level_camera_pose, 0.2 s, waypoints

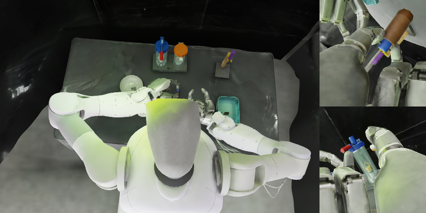R 194 1087 410, -20 -59 78, 97 -26 5, 35, tips -49 -72 200, -47 -117 199, -25 -78 96, -5 -81 91, 14 -87 82. L 101 1122 421, 72 69 -2, -2 5 100, 19, tips -44 81 194, -44 109 195, -26 76 99, -5 79 94, 13 84 83. Camera 1285, 1 96 29, 100 -1 0
R549772353480441578597474505035t500500500i500500500m500500500r500500500l500500500 L525780355572569498498505600019t500500500i500500500m500500500r500500500l500500500

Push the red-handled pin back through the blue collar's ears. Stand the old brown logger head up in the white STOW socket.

R552772351478443579596473508038 L530791350568574495505502600000
